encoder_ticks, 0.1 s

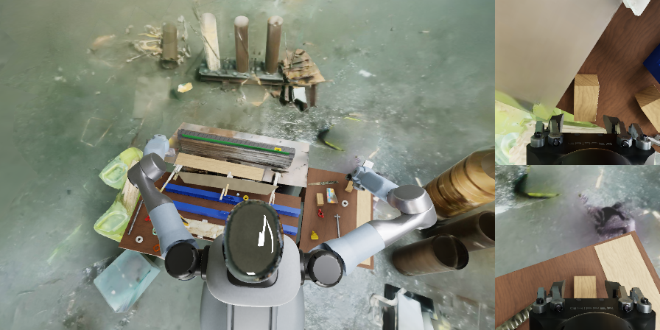R joints -134 -31 56 80 146 -12 24, 513 -546 463, 34 -20 -92, -49 -87 0, 57. L joints 147 57 -48 -43 -47 19 53, 519 595 459, -14 42 -90, -95 -32 0, 57. Camera -101 0 1794, 46 3 -88, 4 -100 -2
526,1697,2684,2959,3711,1910,2320,57,3724,2695,1503,1553,1514,2265,2653,57

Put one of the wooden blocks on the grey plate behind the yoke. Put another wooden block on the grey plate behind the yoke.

504,1693,2698,2943,3708,1910,2315,57,3737,2694,1499,1567,1511,2258,2651,56
